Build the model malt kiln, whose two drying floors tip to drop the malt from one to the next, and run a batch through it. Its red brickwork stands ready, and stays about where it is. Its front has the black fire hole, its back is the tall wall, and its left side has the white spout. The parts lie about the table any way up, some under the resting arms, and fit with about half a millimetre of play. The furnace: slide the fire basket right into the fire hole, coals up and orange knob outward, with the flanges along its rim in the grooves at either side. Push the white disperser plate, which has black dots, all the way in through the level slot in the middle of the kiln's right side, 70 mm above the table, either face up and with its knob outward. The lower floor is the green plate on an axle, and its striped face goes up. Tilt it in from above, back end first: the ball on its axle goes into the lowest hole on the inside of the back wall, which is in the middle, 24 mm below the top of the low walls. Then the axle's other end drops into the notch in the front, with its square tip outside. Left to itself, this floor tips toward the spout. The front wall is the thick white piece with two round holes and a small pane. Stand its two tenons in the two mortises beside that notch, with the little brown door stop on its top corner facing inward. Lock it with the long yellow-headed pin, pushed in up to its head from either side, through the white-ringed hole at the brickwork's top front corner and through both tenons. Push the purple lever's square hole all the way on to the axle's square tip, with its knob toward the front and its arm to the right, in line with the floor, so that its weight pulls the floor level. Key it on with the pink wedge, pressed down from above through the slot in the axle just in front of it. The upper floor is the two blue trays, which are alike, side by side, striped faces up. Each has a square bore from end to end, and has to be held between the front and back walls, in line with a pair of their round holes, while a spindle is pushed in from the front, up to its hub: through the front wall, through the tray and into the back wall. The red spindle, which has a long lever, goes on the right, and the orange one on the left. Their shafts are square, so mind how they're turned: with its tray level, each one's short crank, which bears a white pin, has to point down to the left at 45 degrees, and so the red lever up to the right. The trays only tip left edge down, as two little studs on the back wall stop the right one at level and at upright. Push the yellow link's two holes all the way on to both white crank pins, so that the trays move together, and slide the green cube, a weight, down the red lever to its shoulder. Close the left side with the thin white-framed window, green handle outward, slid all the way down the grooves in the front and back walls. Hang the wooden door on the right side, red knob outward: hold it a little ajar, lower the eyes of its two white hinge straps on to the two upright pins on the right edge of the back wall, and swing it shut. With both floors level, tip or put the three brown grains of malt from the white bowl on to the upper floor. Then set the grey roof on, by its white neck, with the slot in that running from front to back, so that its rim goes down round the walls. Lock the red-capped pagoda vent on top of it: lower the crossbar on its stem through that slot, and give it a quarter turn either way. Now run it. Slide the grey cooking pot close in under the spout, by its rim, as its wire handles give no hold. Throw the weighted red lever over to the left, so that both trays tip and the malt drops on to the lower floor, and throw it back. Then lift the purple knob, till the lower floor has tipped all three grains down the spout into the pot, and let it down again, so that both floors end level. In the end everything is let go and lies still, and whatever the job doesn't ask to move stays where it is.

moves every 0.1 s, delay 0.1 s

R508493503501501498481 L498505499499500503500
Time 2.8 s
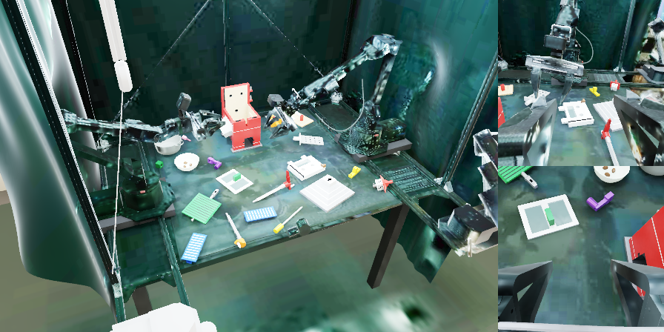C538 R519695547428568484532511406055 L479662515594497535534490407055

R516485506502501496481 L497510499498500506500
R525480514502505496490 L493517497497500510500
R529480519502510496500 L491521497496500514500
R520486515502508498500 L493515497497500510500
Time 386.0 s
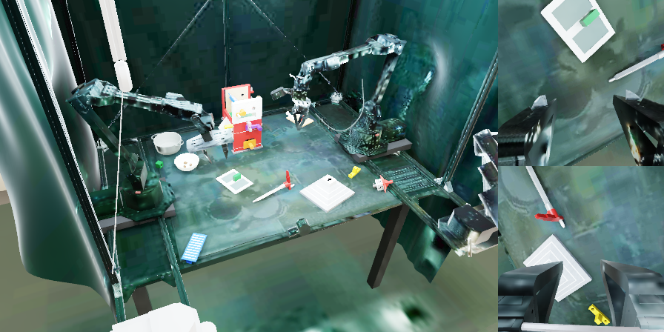C538 R546684535487596477496476403034 L474694496526595517596473506054

R492502489504492502500 L490513473499505506500
R493502489504492502500 L489514474499505506500
R492505488504491503500 L487516471498504507500
R492507484504490502500 L486518461497506508500
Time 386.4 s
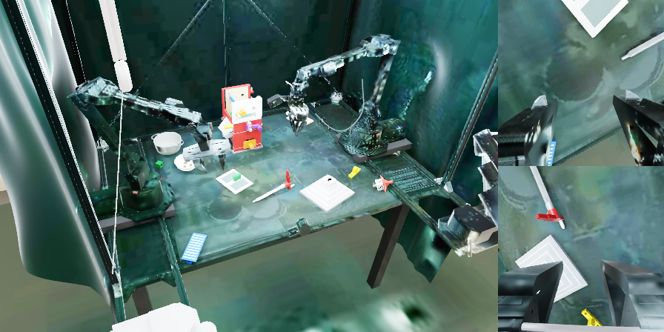C538 R544688531489598481506481402034 L472697486523596513597476501054

R493502488503493503500 L489515473499505506500
R493502487503493503500 L489515474499504506500
R493504486504491503500 L488517470499504507500
R493507483504489502500 L486518462498506508500
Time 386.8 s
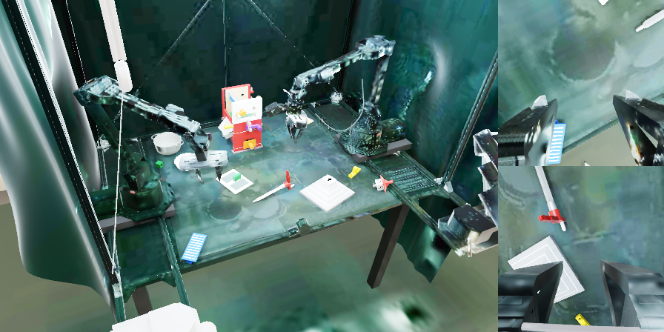C538 R542692526491598485515486402034 L470700475519598509598481496054

R494502487503492502500 L488514474499505506500
R494503488503493503500 L488515475499504507500
R494504486503491503500 L488516470499504507500
R495507482504489503500 L486517463499506507500
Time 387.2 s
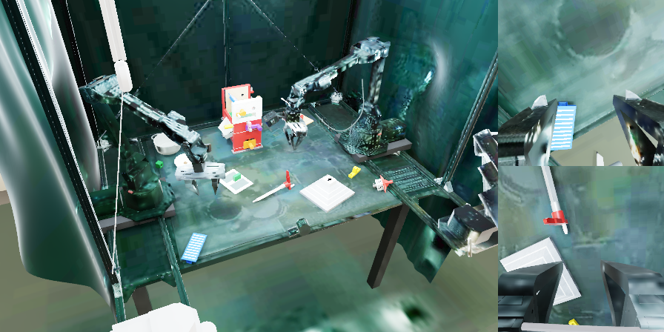C538 R541697522492599489525491404034 L466704464514599506599487490054

R496502487503492503500 L490511473499504505500
R496503486502493503500 L491511473499504505500
R495506485503491503500 L491513470498504505500
R495509482504490502500 L488515462498506506500
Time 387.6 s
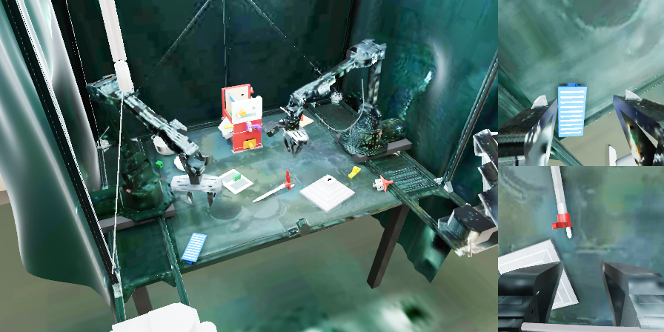C538 R540702517493600493534496406034 L463707454509600503598491484054

R496503486502492503500 L491510473499503505500
R497504488501493503500 L491512475499503505500
R495505489501494503500 L492513474499503505500
R496505488502494503500 L491514473499504504500
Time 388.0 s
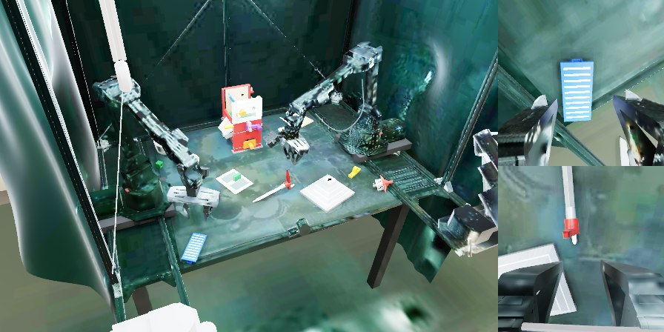C538 R540707513494600496541499409034 L460711444505600500598496480054

R496503489502494503500 L491513476499503504500
R497499491500495503500 L494509484499502503500
R496498494499497503500 L496511491
R495499496499498503500 L497512495
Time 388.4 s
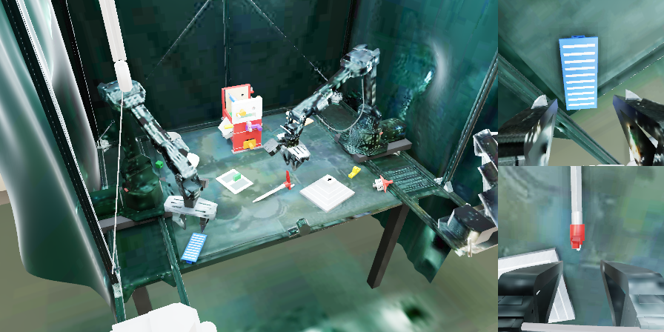C538 R540711511493600498546501411034 L459714438502600498597497476054

R497500497 L497513497
R498499497 L496514499
R499499497 L495514501502500503500
R499500498 L494514502502500503500
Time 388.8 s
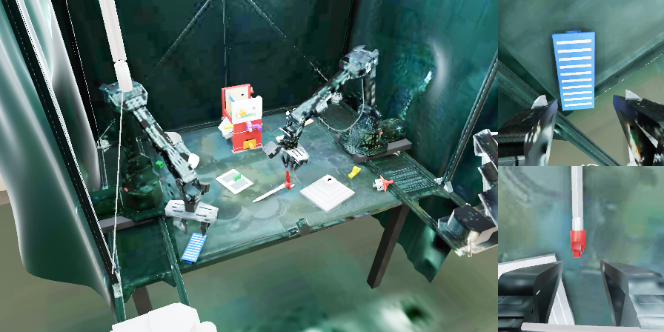C538 R539713510492600497546501411034 L459717436503600497597497476054

R500501499 L493514502
R500500500 L494512502
R501497500 L494509503
R501496500 L494507503
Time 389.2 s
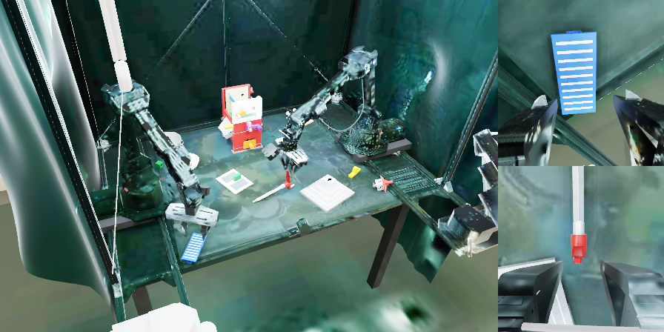C538 R539714509492600497546501411034 L459719435502600497597497476054

R501495500 L494506503
R501495500 L494506504
R501494500 L494506504
R501495500 L495504502
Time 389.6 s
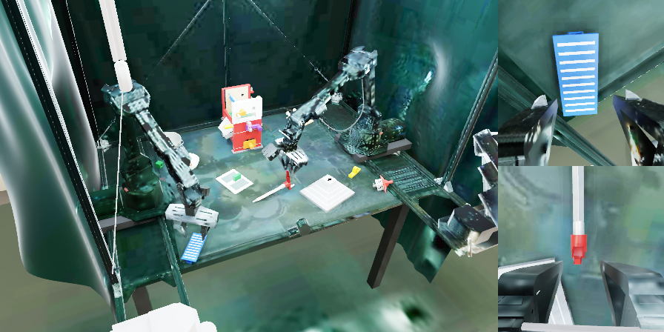C538 R539715509492600497546501411034 L459720436501600498597498476054

R501494500 L497502501
R500494500 L498501501
R500495500
R499498500
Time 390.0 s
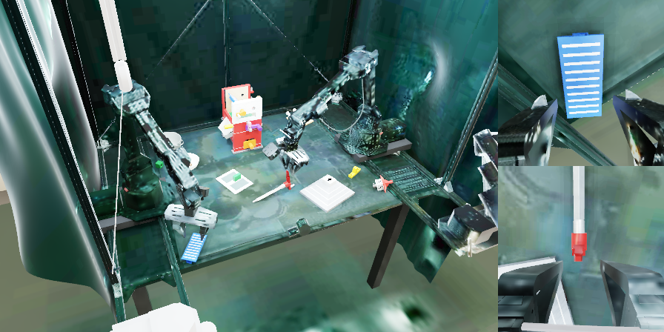C538 R539714509491600497547501412034 L458721436501600499597499476054

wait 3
L500503500
L500506500
L500506500
L500506500
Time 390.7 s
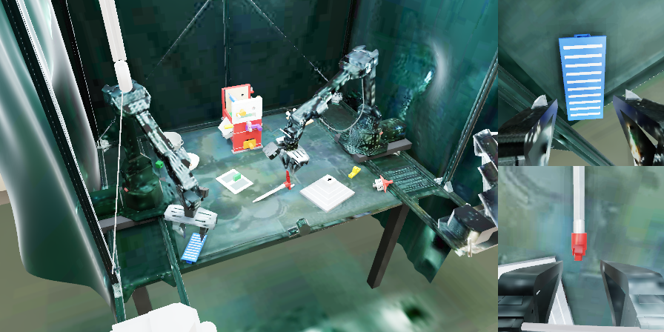C538 R539713509491600497547501412034 L458722436500600499597499476054

L500508500
L500506500
L500507501
L500508501
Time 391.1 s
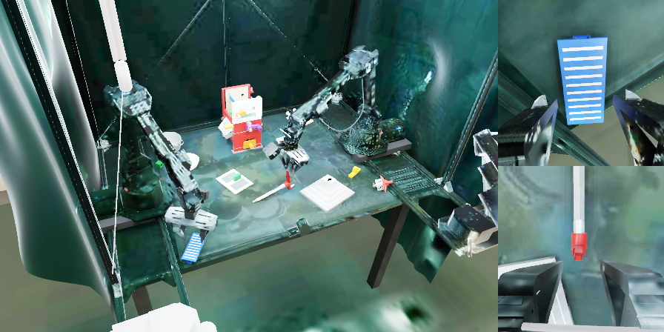C538 R539713509491600497547501412034 L458724436500600499597499476054

L500506500
L500506501
L500508501
L500506501
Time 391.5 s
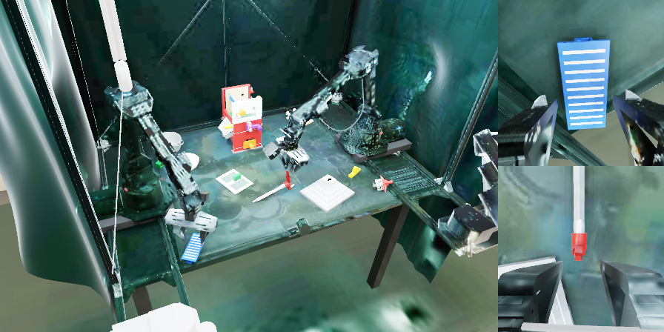C538 R539713509491600497547501412034 L458726436500600499597499476054

L500507501
L500508501
L500506500
L500506501
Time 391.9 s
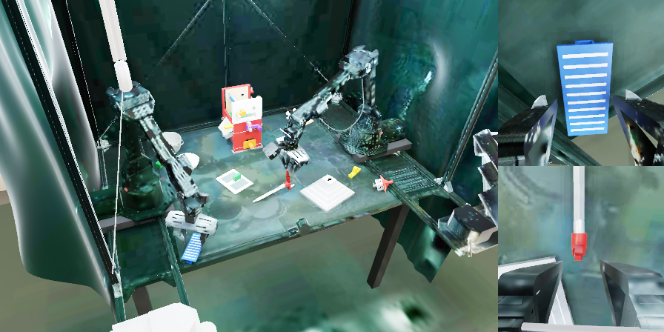C538 R539713509491600497547501412034 L458728436501600499597499476054

L500508501
L501509500
L500509501
L500509500
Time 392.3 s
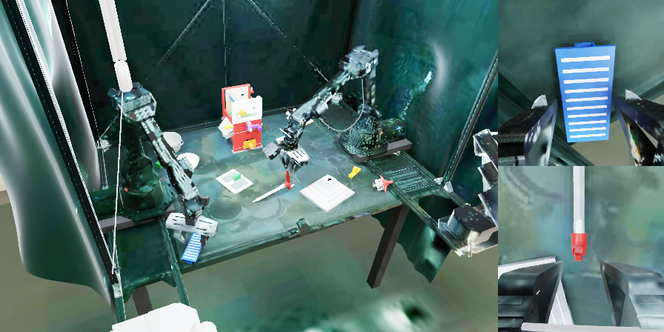C538 R539713509491600497547501412034 L458731436500600499597499476054

L500509500
L500506501
L500503501
L500502501
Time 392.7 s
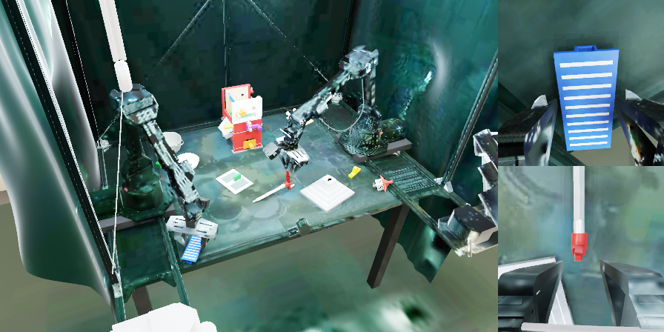C538 R539713509491600497547501412034 L458733436500600499597499476054

hold
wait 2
L500500501500500500460
L500500501500500500460
L500500501500500500460
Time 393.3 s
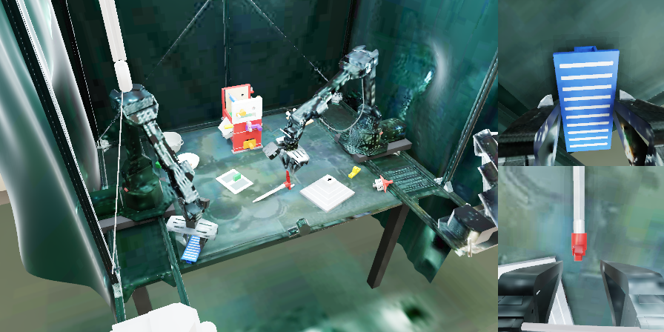C538 R539713509491600497547501412034 L458733436500600499597499476045

L500500501500499500460
L500500501500500500460
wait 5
R500503500
R499506500
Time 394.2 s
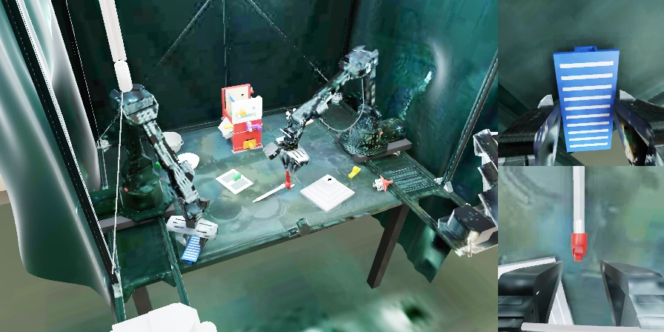C538 R539713509491600497547501412034 L458733436500600499597499476045

R500507500
R501510501
R501512502
R501513502
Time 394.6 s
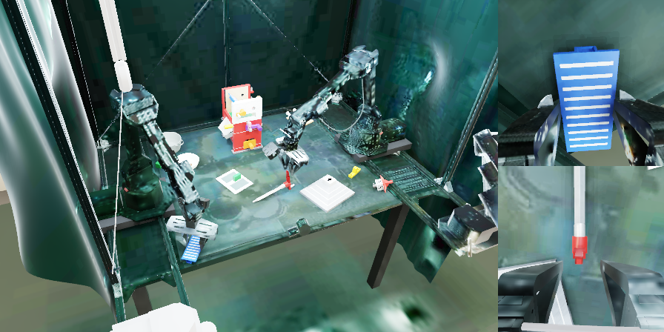C538 R538714509490599496547501412034 L458733436500600499597499476045

R502513501
R501514501
R501513501
R502514502
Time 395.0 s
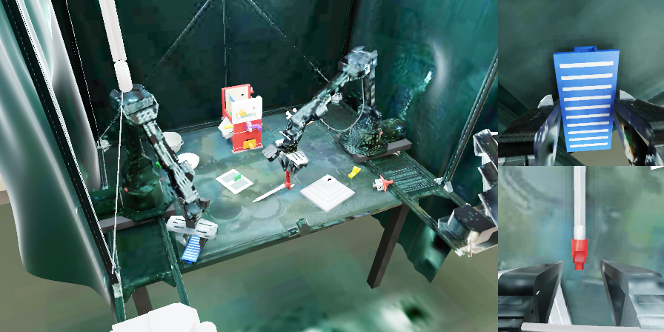C538 R538716509490599496547501412034 L458733436500600499597499476045

R502515502
R501516502
R501516502
R501515502
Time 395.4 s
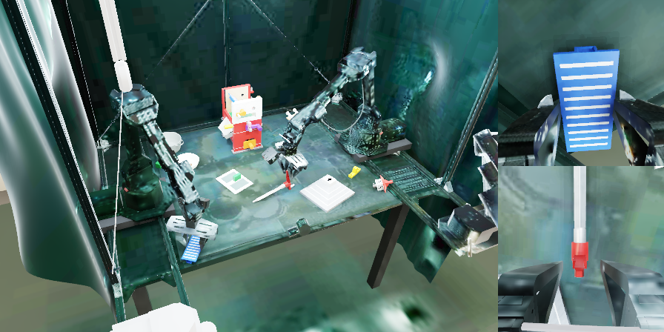C538 R538719508490599496547501412034 L458733436500600499597499476045

R502515502
R502512502
R502510503
R502508503
